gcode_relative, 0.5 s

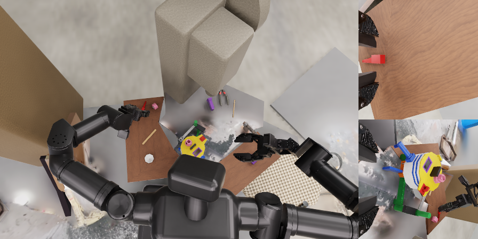R 280 -199 181, 6 82 -57, 100 -8 0, 55. L 500 285 25, 47 -14 -87, 30 95 1, 39. Camera 20 58 1302, 32 1 -95, 6 -100 1

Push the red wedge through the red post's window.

T1 G91 G1 X0.0 Y0.0 Z0.0 A0.0 B0.0 C0.0 S54.7
T2 G91 G1 X2.8 Y-0.4 Z-4.6 A0.0 B0.1 C0.1 S34.4
